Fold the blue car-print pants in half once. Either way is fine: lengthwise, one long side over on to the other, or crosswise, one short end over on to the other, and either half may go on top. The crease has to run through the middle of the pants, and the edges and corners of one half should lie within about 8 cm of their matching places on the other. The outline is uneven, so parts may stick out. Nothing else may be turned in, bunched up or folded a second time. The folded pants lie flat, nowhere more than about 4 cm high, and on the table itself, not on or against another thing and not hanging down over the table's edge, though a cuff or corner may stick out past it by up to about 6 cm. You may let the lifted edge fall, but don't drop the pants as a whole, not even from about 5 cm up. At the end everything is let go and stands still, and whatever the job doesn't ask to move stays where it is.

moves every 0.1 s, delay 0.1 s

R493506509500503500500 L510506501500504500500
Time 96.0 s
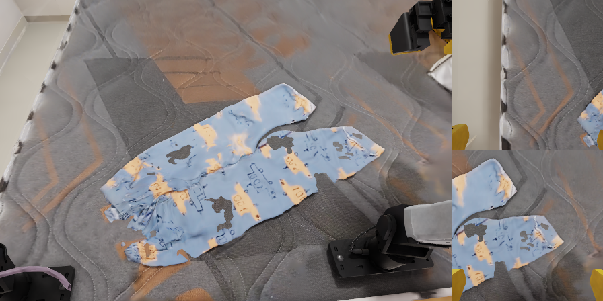C556 R586567352495589545600501509094 L393567333498589546600498508094

R485512517499507500500 L520513503499507500500
R480518525499511500495 L528518504499510501495
R480521528498515500495 L531516503501511502495
R481522528498517500490 L532515502502511502491
R489514520499515500493 L522508500502507501493
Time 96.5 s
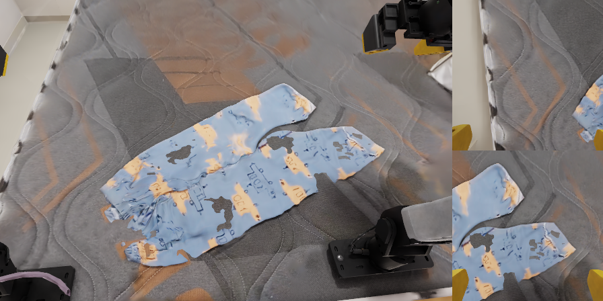C556 R578574360497590544600502504088 L402575335504590542600498495088

R489515520500516500490 L521511500501506501490
R486515524501516499492 L524513502502508501492
R481521528500516499495 L530518502501510501495
R488517521499514499500 L521511501501507500500
R488514521501515499495 L520512501501507500495
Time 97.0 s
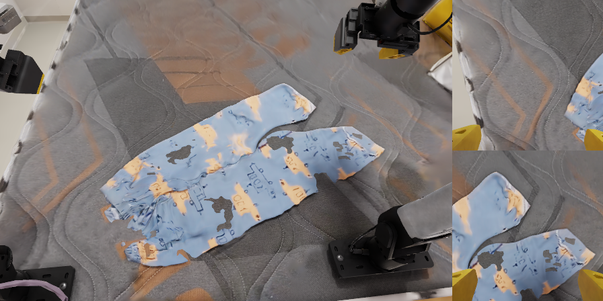C556 R570582369503592540599501490076 L413582336509591540598499481075

R486513525502515500495 L523515503502508501495
R480516530503516500494 L529520502501510501494
R486509525503513500500 L520513500501507501500
R486505526505513500490 L519514501500507500491
R484503530506514500491 L522518504500508501492
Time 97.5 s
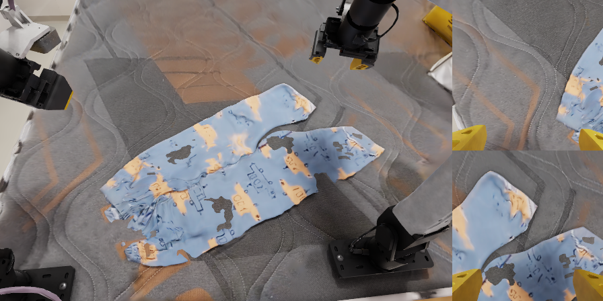C556 R564593375509594534597499477068 L422589337513591539595500469067

R479509535506515500500 L528525504499511501500
R484507527505512500500 L520521502499508501500
R486509526505513500495 L518522502499508501495
R484508529506514500495 L521522503500510501495
R479513534506515500494 L526528503499513501495
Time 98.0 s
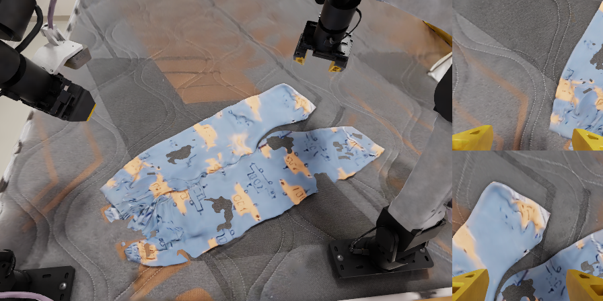C556 R557601384514594532593498463057 L431598338517591537591500458056

R484510526505512499500 L519523501498510501500
R485512525505513500491 L518523501499511501490
R485512527506514500492 L521525502500512501492
R482518530505515500500 L525531501498514501500
R486514522504511499500 L519525498497511501500
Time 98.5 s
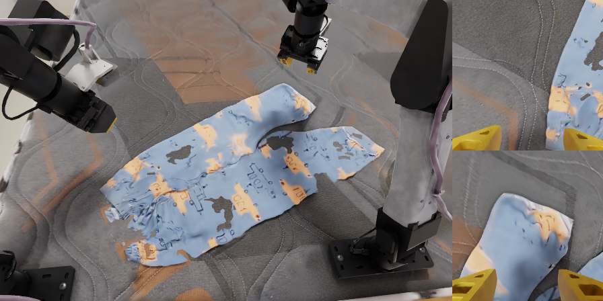C556 R550610393519594529587498450045 L439609340520592534585501447045

R487517520503512499500 L518525499498512500500
R487517522504513499500 L519526500500513499500
R485522525505514499500 L521532499498515499500
R488519518504511499500 L517527496497512500500
R491516514503510499500 L515522497498511500500
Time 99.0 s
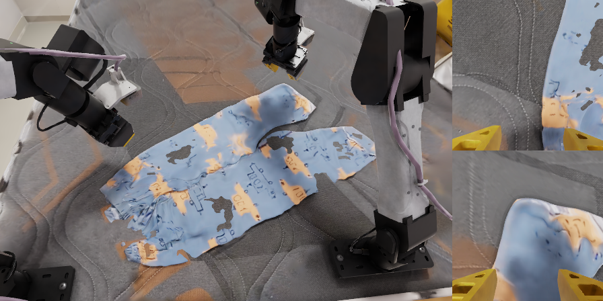C556 R544622400523594525579497439045 L445620341522593529577501436045

R493511513504509499500 L513518498500510499500
R494510514505508499500 L512518498499510499500
R495510511504507498500 L510517496498509499500
R495508510503506498500 L510514497499508499500
R495505510504505499500 L509511497499507498500
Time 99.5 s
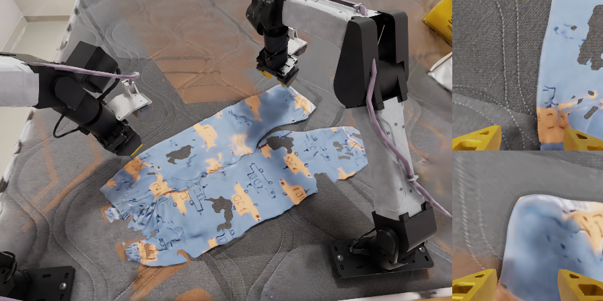C556 R542630402525594522573497432045 L447627341523594526571501430045

R496503510504505499500 L509510497499507498500
R496503509504504499500 L508510497499507498500
R495504510504504498500 L508509497499506499500
R496504509503504498500 L508509497499506499500
R496502508503503498500 L508507498499505498500
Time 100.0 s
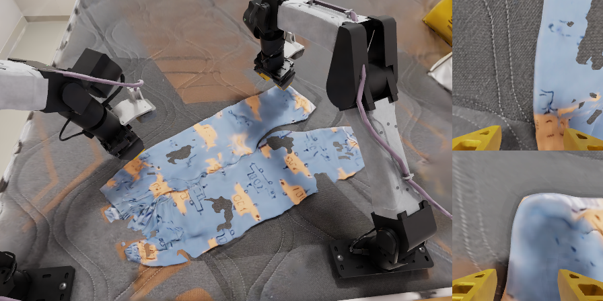C556 R541633403526594521570497428045 L448631341525594524568501426045

R498499506504502498500 L507505498500504498500
R498496506504501498500 L506503497500504498500
R499496505503501498500 L505502497499503498500
R498495505503501498500 L506501497499503498500
R498496506504501498500 L506501498500503498500
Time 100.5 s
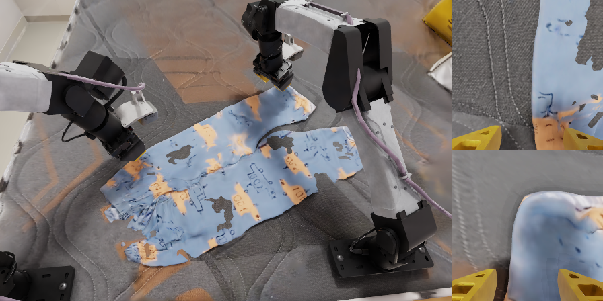C556 R541635404526594520569496427045 L449632341525594523566501425045

R499497504503501498500 L505501498
R500499502 L503501498
R500499502 L501501499
hold
hold
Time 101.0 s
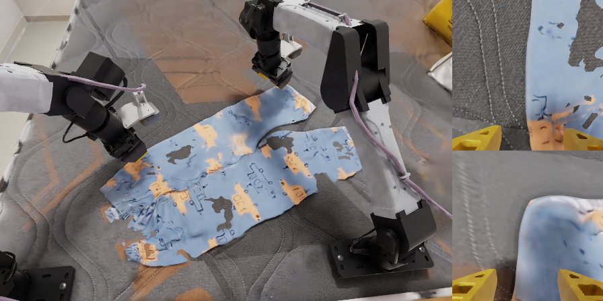C556 R540633405528593523568498427045 L450633341527593523564500424045

hold
hold
R499508502 L500509500
R497516504 L500518499
R497522504 L499523497
R497522505 L499523496
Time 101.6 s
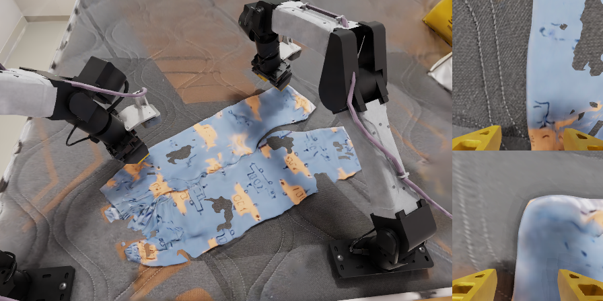C556 R540636405529593522568496427045 L451636341528593524564500423045

R497517503 L499517498
R498514501 L499514499
R500513498 L499510499
R502515496 L500508500
R502514495497500499495 L499507499499499501495
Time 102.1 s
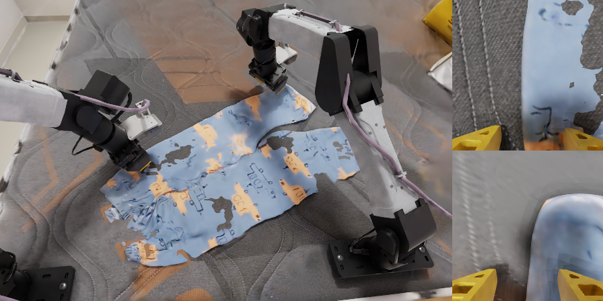C556 R539640408528593525568499427045 L450642340528593523564500423045

R502512495498500499495 L499507499499499501495
R502510495498500500490 L498507500499499502490
R502509495498500500490 L497506500499499502490
R502507495498500500490 L497506501499498502490
R502506496498500500490 L495506502500498503490
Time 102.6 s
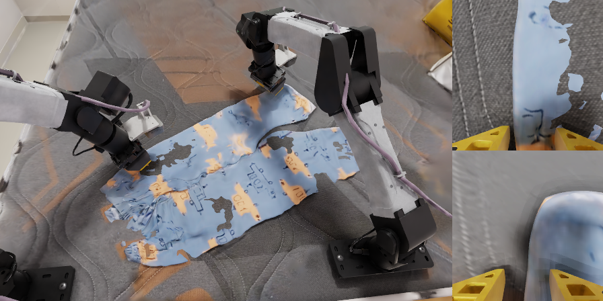C556 R539642407528593524568498427031 L452642340531593522563497422031

R502504496499500500490 L494506503500498504490
R500503498499500501490 L494506503500498504490
R499503498499500501490 L494506502500498504490
R498503499499500502491 L495506501500498503490
R498503499499500503493 L496506500499498503491
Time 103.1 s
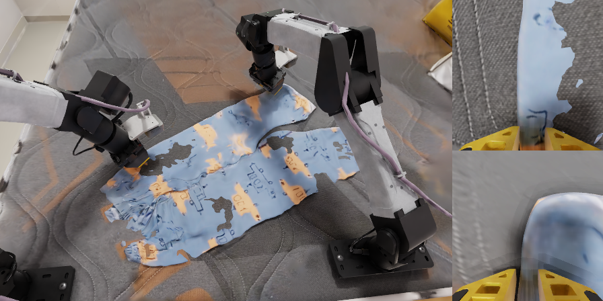C556 R540643407530592524568496427014 L451642341530593523564499423016

R498504498499500503494 L496507499498499502493
R499504498498499502495 L497507498498499502495
R499503497498499502495 L498507497498499502495
R499503498498499502495 L498506497498500502495
R499503498498499502505 L497507497498500502505
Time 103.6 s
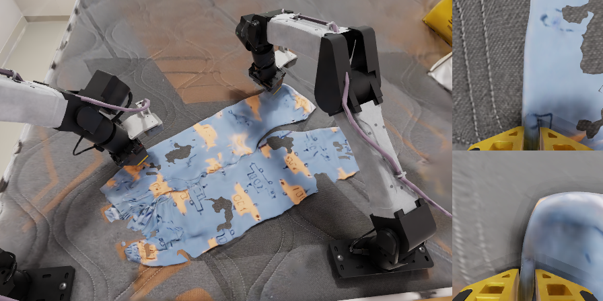C556 R540643407530592524567497426011 L451642341529593524565500424009

R499489498499499503500 L497494497
R500475497500499503500 L497481496
R502455495501499504500 L499463494497501501500
R503436494504498505500 L501447493498501499500
R507417494508499505500 L507434494500500495500
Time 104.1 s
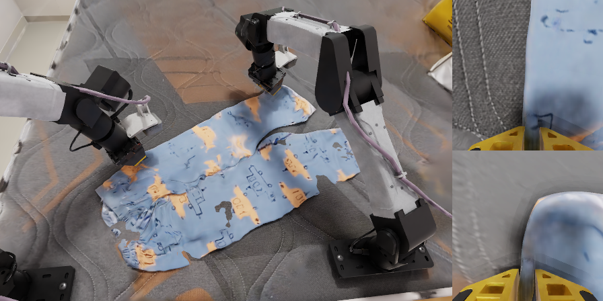C556 R539642405529593521568496426011 L450640339527595519565497424009

R512425500510499503500 L509444505505500494500
R517423496510500501500 L512442502504499493500
R525428485506500499500 L515441492500499493500
R531424475504500498500 L521431486500498491500
R526436484506500499500 L517444493503498492500
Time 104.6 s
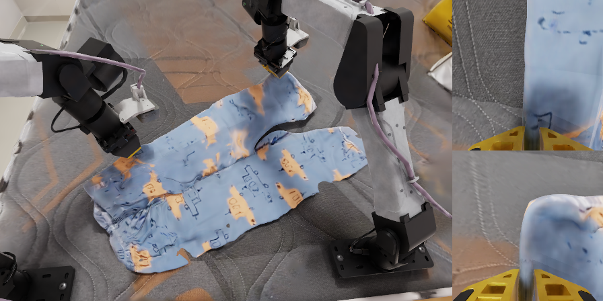C556 R540619398524594524568501427009 L453622332529596508563488424009

R528435481507500500500 L519447490503497492500
R533437472505500499500 L520448481501497493500
R538436461504500498500 L525442472502497494500
R540431457506500500505 L527439470505496493500
R536443464507500500500 L522451476506495495500
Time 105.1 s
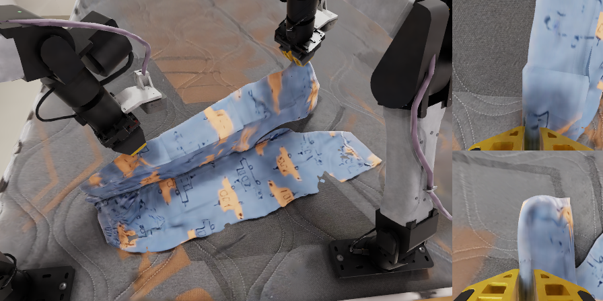C556 R549600387524594524568501427009 L461606322532595504561482423009

R529459473507500500500 L514463485506494496500
R522475479504500499500 L508472492506494498500
R518482484503500499500 L505474495506494498500
R517482488504500499500 L504474496507495497500
R516479489505500500500 L503473498507495497500
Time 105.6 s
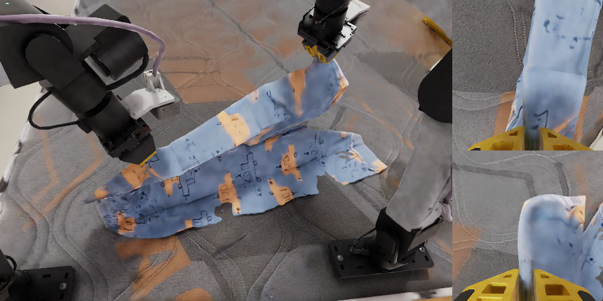C556 R556591376524594525568502427009 L467601314532595504561483423009

R515478491505500500500 L502474499507495497500
R514478492506500500500 L502475499507496497500
R514480491505499500500 L502475499507496496500
R514480491505499500500 L502474499506496496500
R513480494505500500500 L500475501506496496500
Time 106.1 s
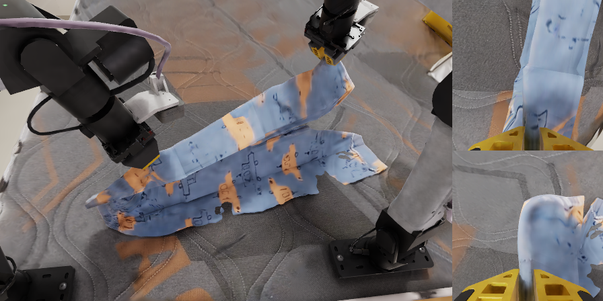C556 R558590373524594525568503427009 L469599312531595506562485423009

R511482496505500500500 L499476502506496496500
R510484497505500500500 L498478503506496496500
R510484497505500500500 L499478503506497496500
R510483497505500500500 L498478503506497496500
R509483498505500500500 L498478503506497496500
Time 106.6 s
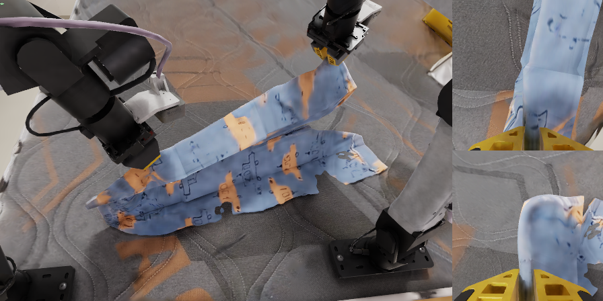C556 R559589372523594526568503427009 L470598311531595507563485423009

R508486499504500500500 L499482503505497496500
R505492500 L499490502502498498500
R503497501 L499498501
R502499501
R502499501
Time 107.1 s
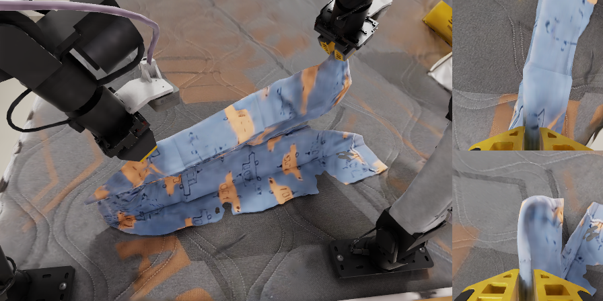C556 R561585372522593529568507427009 L469593312534593512564486424009

R501499501
hold
hold
hold
hold
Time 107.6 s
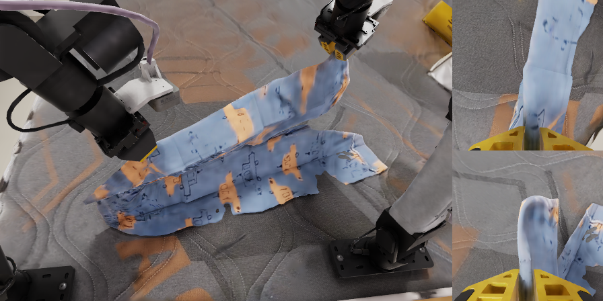C556 R561585372523593530568506427009 L469593312534593512564486424009

hold
hold
hold
R507503490503500501500 L504505495503500502500
R513507480505500503500 L507509489506500504500
R521512468507500504500 L509515485509500506500
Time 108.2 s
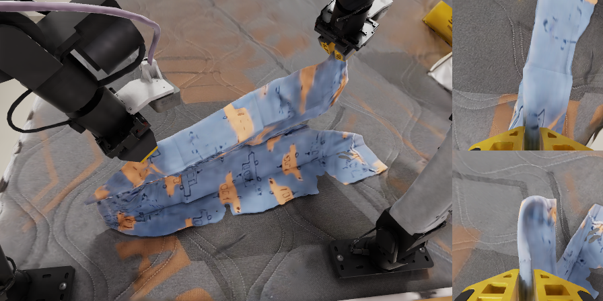C556 R562585371522592532568509427009 L470593311534593513563488423009

R522516464507499506500 L506520485510498508500
R519519464506498506500 L502521487511497508500
R516527466506498507500 L497525492512495509500
R513533469507497508500 L494530495514495510500
R512537469506497508500 L492532498514495510500
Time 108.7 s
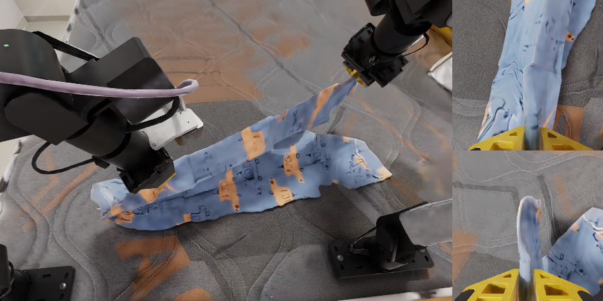C556 R571590359516587548565527429009 L476600305527593524561503421009

R512537469506497508500 L491533498515495511500
R512537470507497508500 L491534499515495511500
R512537471507496507500 L491535499515495512500
R512538472507496507500 L493538495515495513500
R510537475507496506500 L495536491515495512500
